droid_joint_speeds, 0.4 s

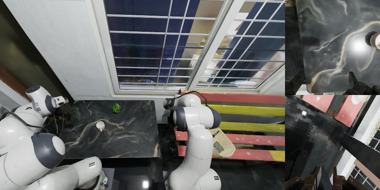R joints 7 34 -10 -115 10 117 53, 451 -316 -3, -51 8 -86, -78 -46 42, 27. L joints 26 -14 12 -139 4 125 34, 357 588 246, 0 -1 -100, 1 -100 1, 87. Camera -47 -20 1081, 64 0 -77, 4 -100 3

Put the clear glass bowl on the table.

[-0.01, 0.09, -0.10, -0.05, -0.15, 0.14, -0.03, 0.70, 0.00, 0.00, 0.00, 0.00, 0.00, 0.00, 0.00, 0.00]
